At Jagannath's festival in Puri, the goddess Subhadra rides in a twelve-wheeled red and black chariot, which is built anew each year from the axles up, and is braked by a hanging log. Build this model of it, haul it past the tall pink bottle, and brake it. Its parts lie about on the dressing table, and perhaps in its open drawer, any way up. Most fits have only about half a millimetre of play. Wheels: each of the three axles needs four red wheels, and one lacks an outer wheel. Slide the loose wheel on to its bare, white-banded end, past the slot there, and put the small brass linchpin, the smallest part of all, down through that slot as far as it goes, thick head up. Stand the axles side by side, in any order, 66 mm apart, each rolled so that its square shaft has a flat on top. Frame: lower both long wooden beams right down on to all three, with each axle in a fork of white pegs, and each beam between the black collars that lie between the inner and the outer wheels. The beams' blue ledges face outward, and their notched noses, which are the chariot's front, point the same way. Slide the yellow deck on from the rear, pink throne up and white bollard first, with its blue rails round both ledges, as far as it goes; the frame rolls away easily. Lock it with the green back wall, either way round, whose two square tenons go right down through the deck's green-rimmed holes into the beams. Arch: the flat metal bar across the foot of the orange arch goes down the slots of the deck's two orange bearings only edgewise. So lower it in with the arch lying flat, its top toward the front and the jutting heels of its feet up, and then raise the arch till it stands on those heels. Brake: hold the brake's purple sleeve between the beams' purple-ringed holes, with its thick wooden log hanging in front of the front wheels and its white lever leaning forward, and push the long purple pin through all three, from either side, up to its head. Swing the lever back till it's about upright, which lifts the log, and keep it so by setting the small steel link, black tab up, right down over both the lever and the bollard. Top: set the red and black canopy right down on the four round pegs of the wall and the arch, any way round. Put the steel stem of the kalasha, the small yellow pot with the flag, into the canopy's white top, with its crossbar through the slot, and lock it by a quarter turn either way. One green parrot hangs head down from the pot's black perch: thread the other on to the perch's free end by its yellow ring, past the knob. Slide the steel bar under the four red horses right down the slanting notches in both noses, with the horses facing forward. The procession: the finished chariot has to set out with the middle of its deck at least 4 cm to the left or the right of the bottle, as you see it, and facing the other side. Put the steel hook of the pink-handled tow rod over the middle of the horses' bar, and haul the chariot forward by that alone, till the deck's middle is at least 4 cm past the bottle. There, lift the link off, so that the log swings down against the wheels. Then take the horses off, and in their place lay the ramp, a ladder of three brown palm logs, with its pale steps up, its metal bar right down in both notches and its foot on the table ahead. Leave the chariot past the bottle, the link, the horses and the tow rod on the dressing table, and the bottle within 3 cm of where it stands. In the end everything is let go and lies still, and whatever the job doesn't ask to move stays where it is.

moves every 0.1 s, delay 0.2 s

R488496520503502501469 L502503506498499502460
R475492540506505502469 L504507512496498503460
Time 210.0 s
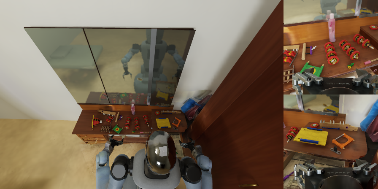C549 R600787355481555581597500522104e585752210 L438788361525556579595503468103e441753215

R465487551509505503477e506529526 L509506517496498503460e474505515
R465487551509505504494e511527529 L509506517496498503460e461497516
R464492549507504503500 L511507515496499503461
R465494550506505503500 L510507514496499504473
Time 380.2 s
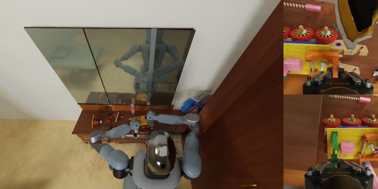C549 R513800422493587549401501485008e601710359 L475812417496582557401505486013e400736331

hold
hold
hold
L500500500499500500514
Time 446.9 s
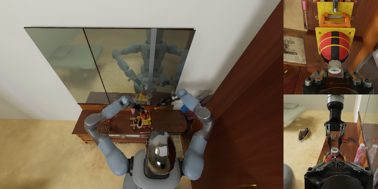C549 R532748424417554486484501599004e612679351 L506767421567574507489500599032e403692344

L500507500
L500506501
L500506500
L500507500
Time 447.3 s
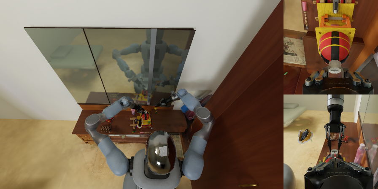C549 R532748424417554486484501599004e612679351 L506769421567574507489500599032e403693344

L500505500
L500502500
hold
hold
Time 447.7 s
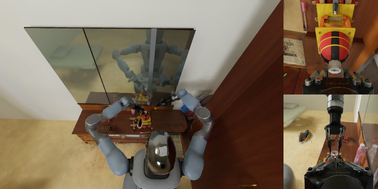C549 R532748424417554486484501599004e611679351 L506771421567574507489500599032e403694344

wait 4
R482502498 L499500500
R463503496 L499499500
R452504491 L499499500500500500519
R453503491500500499497 L500499500500500500519
R460503493e494502504 L500499500500500500517
R463502493e494506505 L500499500500500500506
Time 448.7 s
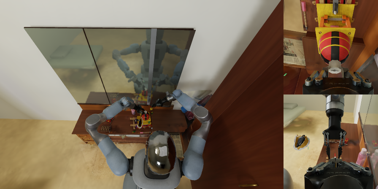C549 R518749423417555487484501599004e608678353 L506771421567574507489500599039e403694345

R474502496
R484502496
R494501499 L494492499
R498501499 L488486499
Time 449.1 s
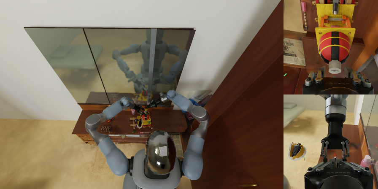C549 R505750421418555486484500599004e605678354 L506771421567574507489500599050e403694344

L480485496
L478489491
L473494486
L472497484
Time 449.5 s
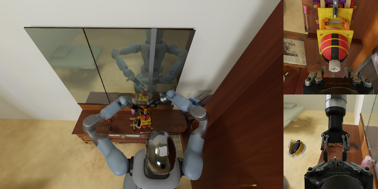C549 R504750420418555486484500599004e604678355 L500767420567574508489500599050e400692341

L473499484
L477499485
L485498489
L491498493
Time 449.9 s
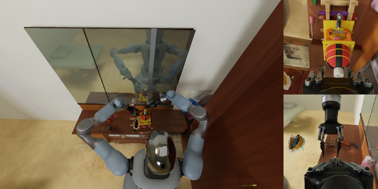C549 R504750420418555486484501599004e604678355 L488766414567574508488500599050e393692333

L498498496
L500499498
L501499499
hold
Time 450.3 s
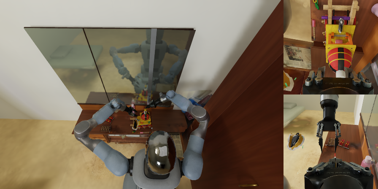C549 R504750420418555486484501599004e604678355 L484766412567574508488500599050e391692329

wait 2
L495484504
L489469509
L486463515
L487466514
L491477510
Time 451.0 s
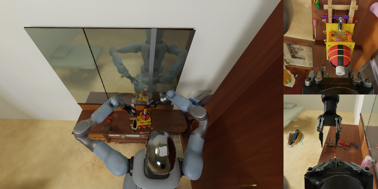C549 R504750420418555486484501599004e604678355 L482759413567574506490501599050e391690329

L495485508
L498493503
L499497502
hold
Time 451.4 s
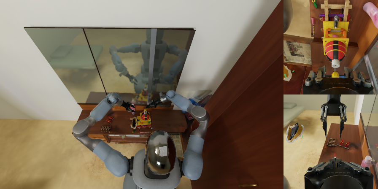C549 R504750420418555486484501599004e604678355 L479751416567574507489500599050e391688329

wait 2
R500501501
R499501501501500500497
R499503501
R499505499
R499507499
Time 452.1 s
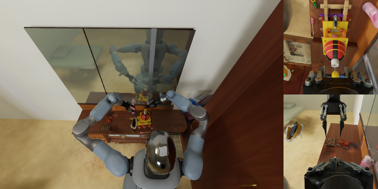C549 R504750421418555487485500599004e604678355 L479751417567574507489500599050e391687329

R499507499
R500507499
R500507500
R500508500
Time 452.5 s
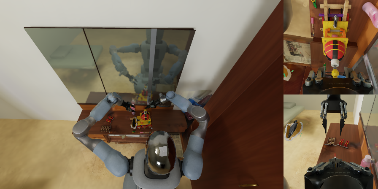C549 R504752421418555487485500599004e604679355 L479751417567574507489500599050e391687329

R500508500
R500507500
R499507500
R499508500
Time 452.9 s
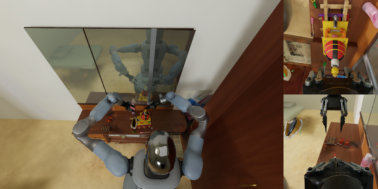C549 R504755420418555487485500599004e604681355 L479751417567574507489500599050e391687329

R500508500
R500505500
R500502500
hold
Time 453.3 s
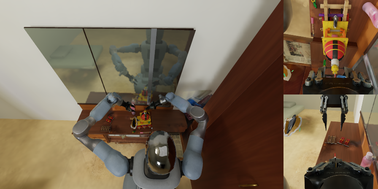C549 R504757420417555487484500599004e604682356 L479751417567574507489500599050e391688329

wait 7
R500500500 L488509502497490498485
L475519504494481496485
R500499501500508499497 L467526501493477496489
R501499501500515499497 L470527499493477496500
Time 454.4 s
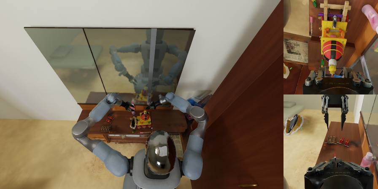C549 R503757420417555487484500599004e605681355 L475752418568573512480502598042e389689326

R501500497499518500497 L472525499493478495500
R500500496499518501497 L472526499492478495500
R499501495499518500497e526497481 L471526500492477495500
R499501495499518500497e525501482 L471525500493477495500
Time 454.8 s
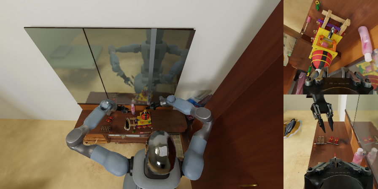C549 R504757422417555506506499600004e612677350 L462762420565570528448514585036e383695314

R499500495499518500497 L471525500493477496500
R499501495499518500497 L471525499492478497500
R499500495499518500497 L472524499491478497500
R499500495499517500497 L472524500491478497500
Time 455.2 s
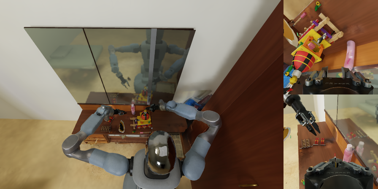C549 R504757423421555528533499594004e620677344 L449772421557570543424525560036e379698305

R499500496499517500497e509508495 L472524500491478498500
R499500496500518500497e506510498 L472525500490478498500
R499500496499518501497 L473525500489478499500
R498501495499518501497 L472525500489478499500
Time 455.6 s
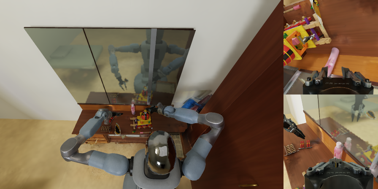C549 R504757423432555548558499582004e623677342 L436781422545573551411535528036e378700301

R498500497500518500497 L472523501489479499500
R497500496499517500497 L470524502488479500500
R497500496499517500497e486512515 L471523503488479501500
R498500497500518501497e483515517 L472523502488479501500
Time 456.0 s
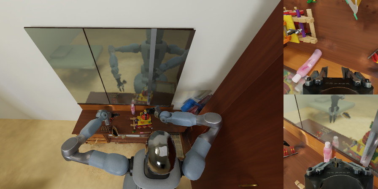C549 R505757423448555565578499563004e621679344 L425790423530581550408538493036e378700302

R497500497499518501497 L471522502487479501500
R497500497499518501497 L470522502486479501500
R497500498500514501497 L471522503487479501500
R497500498500511501497 L470522502486479501500e511508525
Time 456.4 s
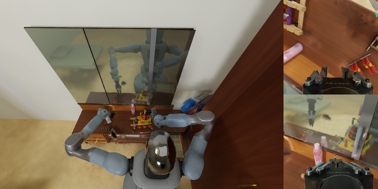C549 R505757423468555577592499539004e613683351 L414799423516590541415534459036e381701310

R500500500499509500497 L469523501486479501500e513510527
R499500500499507500497e489507507 L470521504487479501500
R500499500500504501497e494506504 L469521503486479502500
R499500500500502501497 L469520503486478502500
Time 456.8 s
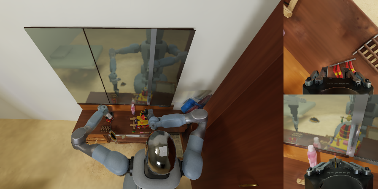C549 R505757422480555581597499525004e605684356 L403807424505597525432522430036e386703321

L472518501489482501500
L476515500491486501500
L481511499493489501500
L487509501495492501500
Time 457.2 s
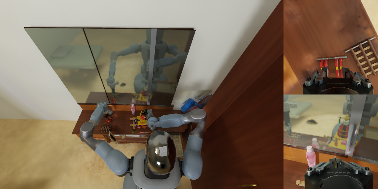C549 R505757422482555582598499522004e603685357 L394814424500600509452508412036e393706334

Re497493500 L491506500497494501500
Re496492500 L494504499498496501500
L497502499
hold
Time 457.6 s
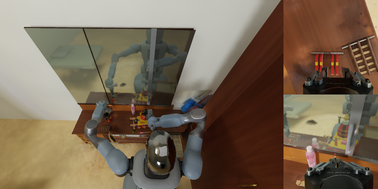C549 R505757422482555582598500522004e603685357 L389817425498600502461502408036e398709339

hold
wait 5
R499499500500500500515 L501508500499500499500
R499500500500500500515 L502516500
R500499500500500500512 L501519500
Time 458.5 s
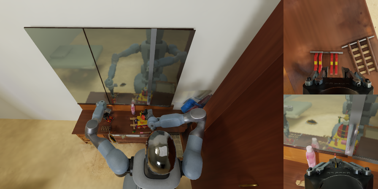C549 R505757422482555581598500522004e602684357 L389818424498600501463501407036e399710340

L499518500
L499517500
L499517499
R501494492 L498512499
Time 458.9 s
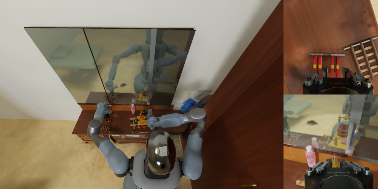C549 R505758422482555581598500521017e602683357 L389825425499600501463501407036e401713342

R503489484e502488496 L498507499
R503485479e504485494 L498503500500500500465
R504484477 L499501500500500500465
R496501477500491496500 L500500500500500500476
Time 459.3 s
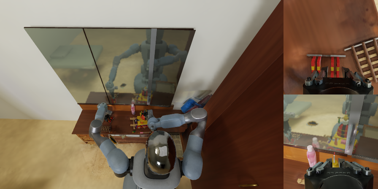C549 R505755419482555581598500521017e603681356 L389829425499600501463500407030e403716343

R488517478501483492500 L500500500500500500480
R488531482500480490500 L500500500500500500480
R486534485500479490500 L500500500500500500480
R488536488500479489500
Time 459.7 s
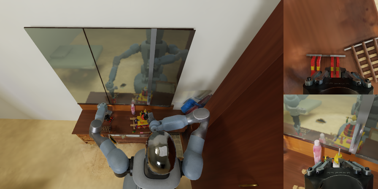C549 R503756410473556579593493537017e605678354 L389829425499600501463500407021e403716343

R487537487500479489500
R487538489501479489500e501513503 L500495500
R487539488501479489500e499515505 L500490500
R488543488500480489500 L500489500
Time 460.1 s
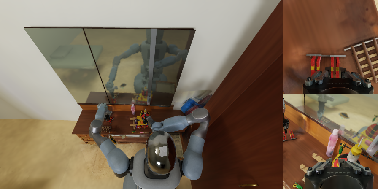C549 R496770405458560568574479564017e605679354 L389829425499600501463500407021e403716343

R487543489500480489500 L501492501
R487545489500479489500 L501496501
R488546490501479489500e486517509 L501498501
R489549491501480489500e486523510
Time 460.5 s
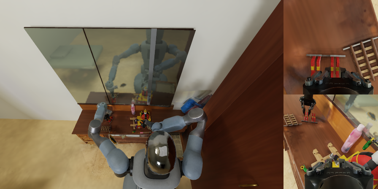C549 R490786399448566554547469583017e601683357 L389826424499600500463500407021e402714342

R487551490500480490500
R487551490501479489500
R487551492501479489500e476526510
R489542493501483491500e486530506
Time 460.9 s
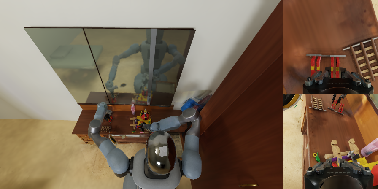C549 R484806393444574538513463592017e593690361 L389826424499600501463500407021e402714342

R493533497500489494500
R493523497500491496500
R495519498501493496500e495519501
R497514498501495497500e504521499
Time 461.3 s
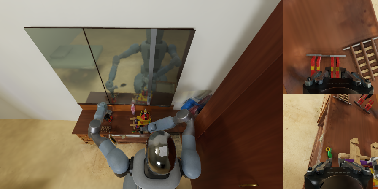C549 R479821390445580526487462592017e586698364 L389826424499600501463500407021e402714342

R497509498499497499500
R500504501
R500501502e502504499
hold
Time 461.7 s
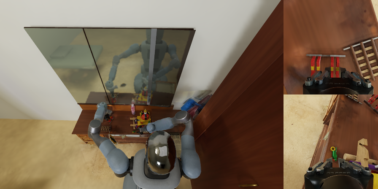C549 R478826389447582522480462590017e585703364 L389826424499600501463500407021e402714342

hold
hold
hold
R498505501 L514485493500492497490
